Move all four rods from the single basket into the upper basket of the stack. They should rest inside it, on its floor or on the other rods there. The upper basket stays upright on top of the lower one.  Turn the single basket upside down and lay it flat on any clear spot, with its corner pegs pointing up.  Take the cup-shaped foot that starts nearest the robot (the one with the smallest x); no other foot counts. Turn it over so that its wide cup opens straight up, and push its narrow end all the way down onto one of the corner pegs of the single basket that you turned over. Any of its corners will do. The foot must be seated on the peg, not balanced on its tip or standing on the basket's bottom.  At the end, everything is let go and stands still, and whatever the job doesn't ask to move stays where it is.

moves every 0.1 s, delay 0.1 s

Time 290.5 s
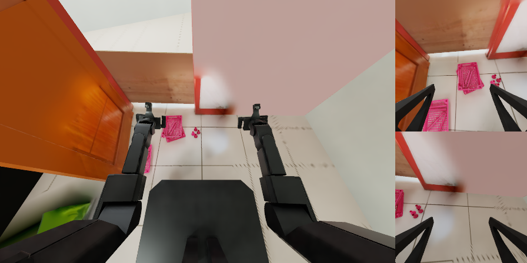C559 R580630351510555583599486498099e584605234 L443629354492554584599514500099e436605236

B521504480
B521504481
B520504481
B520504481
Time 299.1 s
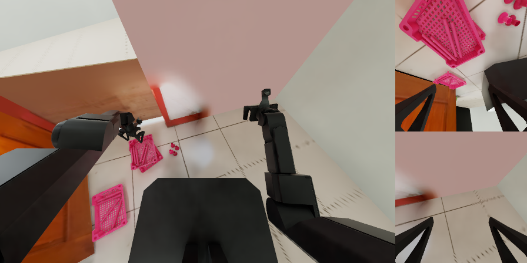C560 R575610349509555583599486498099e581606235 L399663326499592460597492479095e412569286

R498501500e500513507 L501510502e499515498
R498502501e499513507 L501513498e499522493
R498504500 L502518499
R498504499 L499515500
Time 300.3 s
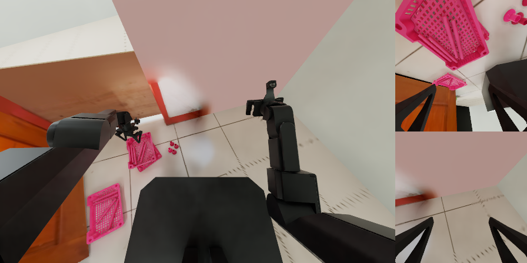C560 R575602351509555583599486498099e583607240 L398662325500591457597490480095e411570286

R501505499e501512507 L494510501
R500502499e501512506 L497512500
L500518502e501510504
R500502500 L493510500500501500500e498500510
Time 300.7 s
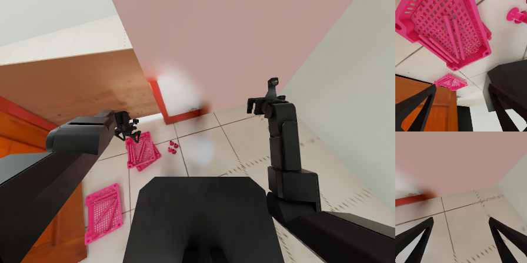C560 R573599349509555583599486498099e581607239 L394663323501592460598491480095e408572282

R500504500 L493505498497501500500
R500504500e501512508 L496512498
R500503500 L497515498
R500505499 L499517498
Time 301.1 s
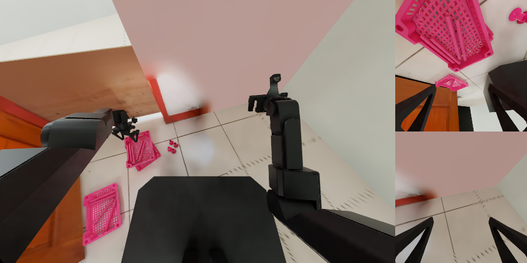C559 R575592353509555583599486498099e583602244 L394656327500590457597490479095e409565287

R501505499 L500514500
R500505500 L499511501
R500503500 L491518498504500500500e496510497
L491517496
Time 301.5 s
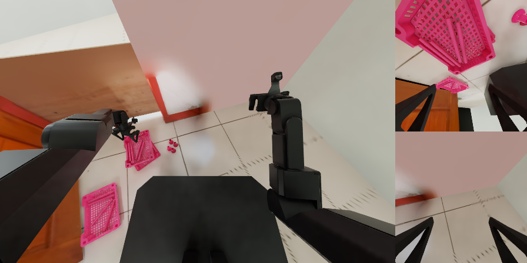C560 R571590346510556583599486497099e578601239 L390656325500592461597490477095e404565282

L484521491503499501500
R500503500 L490523491
R500506500 L494520490
R500504500 L491519493503501501500
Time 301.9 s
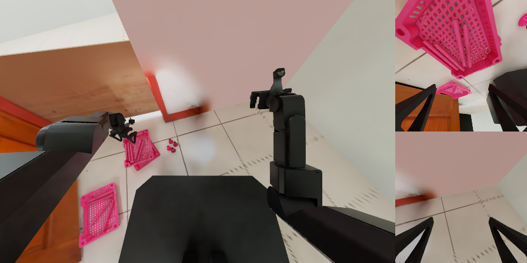C560 R574590348509555583599486498099e582605242 L389663321501593463598491480095e405569280

R501503500 L493517497503501501500
R501502499 L492513492
L495511495
L490516495503501500500
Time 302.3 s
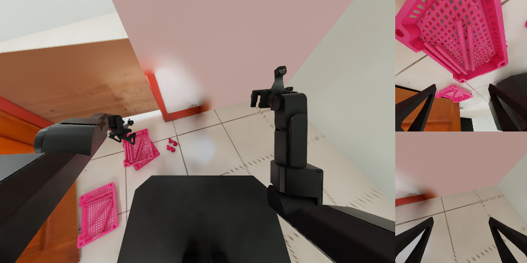C560 R574587347509555583599486499099e584604242 L388663318501594467598492480095e405569276

R500503500 L490517495503501500500
R500503500 L490515492
L489517494503500501500
L494516499504501501500
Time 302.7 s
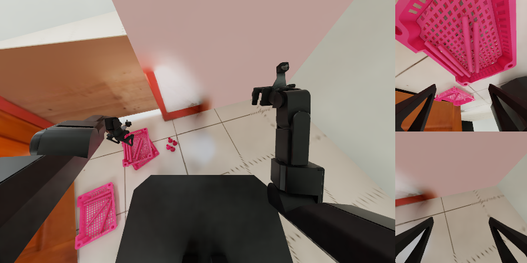C560 R575585350509555583599486498099e583604246 L386665323501596472597492479095e403570280

L493514494
L489512493502501501500e496507497
L491513495
Re500509507 L493511492
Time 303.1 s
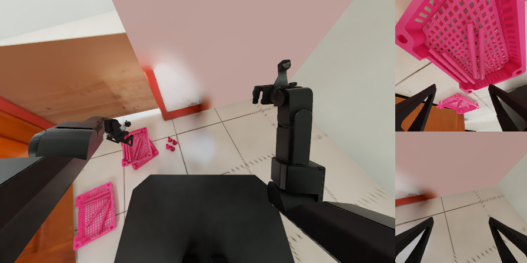C560 R572578351509555583599486499099e582598248 L380661322499597477597495477095e400564278

L498511496
R500503500 L501513498
R499505499 L499509489502500499500e493532464
R499503499 L499504486
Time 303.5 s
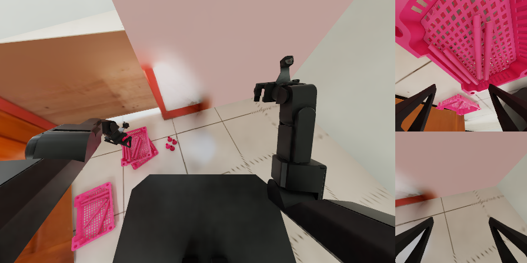C559 R573577352510555583599486497099e581599251 L380663323501596473597493478095e398569276

L493505475505502501500
L492498474504501501500
L489496475507502502500
L492496473506501501500
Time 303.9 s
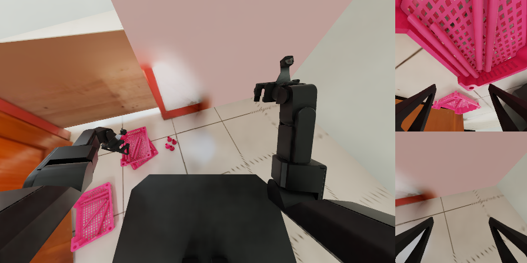C560 R577579348510555583599486497099e586601246 L382667305501597477597494478095e400582251

L493497472505502501500
L493499469504502501500
L493498468504501501500
L493498468504501501500e489498459
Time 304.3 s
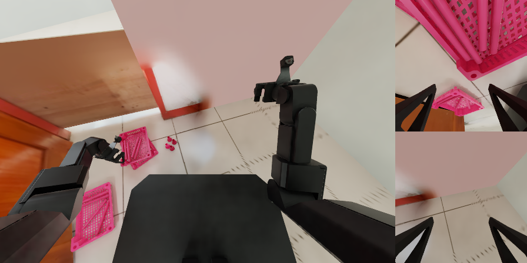C560 R577579348510555583599486497099e586601246 L379667292501598482597495476095e397585234

L493499467504501501500e488495460
L490498465503502502500
L495499467503501500500
L496500466503501500500
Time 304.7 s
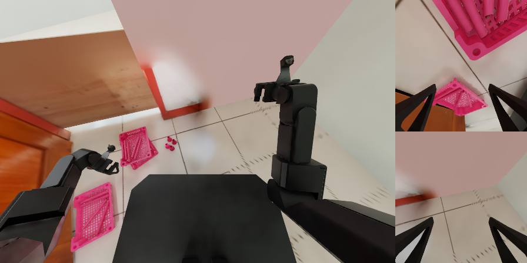C560 R577579348510555583599486497099e586601247 L377667278500599486597496475095e394583219

R500502500 L494499467503501501500
R500502500 L493499466503501501500
R500502500 L494499466503500500500
L494499465503500500500
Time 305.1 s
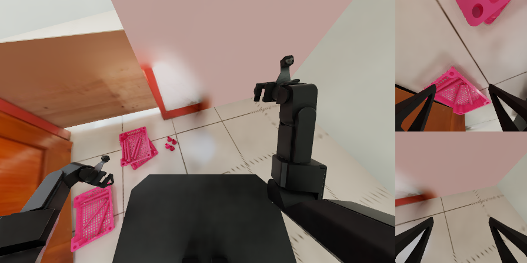C560 R577579348510555583599486498099e586601247 L374667264500599489597497475095e392579205

L493499466503501500500
L493500465503501500500
L492499465503501501500
L492499465
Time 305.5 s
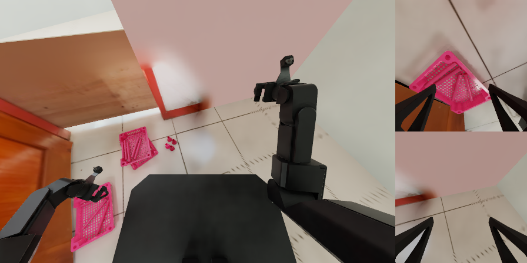C560 R577579348510555583599486498099e585601247 L372666251501600495597498475095e392574194

L492502464502501501500
L492505467503501501500
L493506466
L496505476
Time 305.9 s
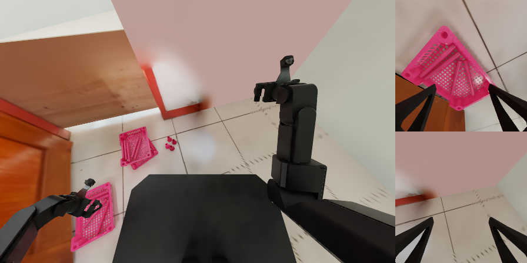C560 R577579348510555583599486498099e585601247 L370667238500600498596499473095e392570186

L497511486500500500500
R500502500 L498516491
R500502500 L498519488
L500518491
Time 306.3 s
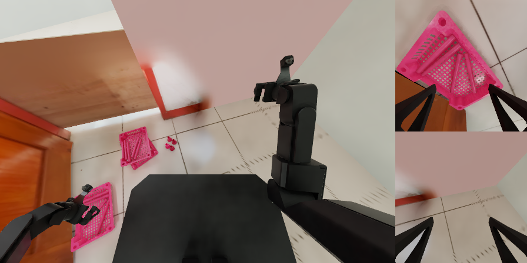C560 R577579348510555583599486498099e585601247 L368670234500600500596500472095e392569185

L501515494
L502514494
L502514493500499500500
R500502500 L502514494
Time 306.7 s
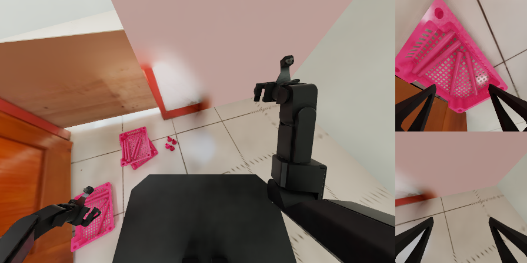C560 R577579348510555583599486498099e585601247 L367673233499600500596501472095e392570186

L503514493
L505513494
L505510495
L506509496
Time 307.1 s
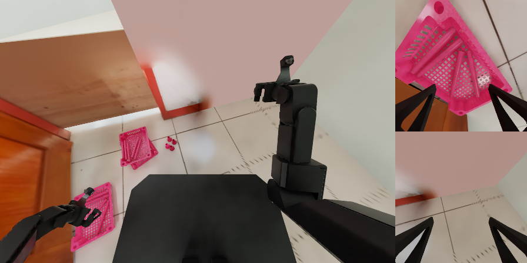C560 R577579348510555583599486498099e585601247 L367675232499600500596501472095e392570187

L506508496
L506508497
L506508496
L506508496
L506507497
L504506498
